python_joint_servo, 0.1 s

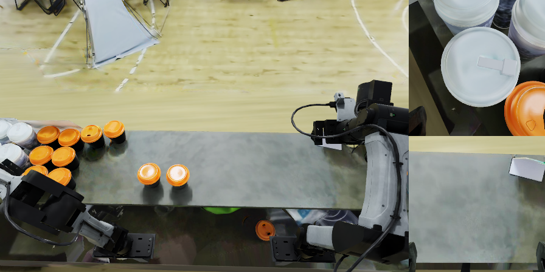R joints -12 76 98 -85 -6 -12, 270 -353 304, 46 0 -89, 1 -100 1, 98. L joints 71 94 74 -30 6 8, 160 721 167, 30 57 -77, 88 -48 -1, 97. Camera -134 10 890, 56 3 -83, 2 -100 -2
right.servo_j([-0.217, 1.334, 1.715, -1.482, -0.100, -0.207])
right.gripper.move(0.098)
left.servo_j([1.235, 1.636, 1.285, -0.531, 0.099, 0.137])
left.gripper.move(0.097)

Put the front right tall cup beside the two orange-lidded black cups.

left.servo_j([1.248, 1.635, 1.318, -0.529, 0.136, 0.156])
left.gripper.move(0.098)
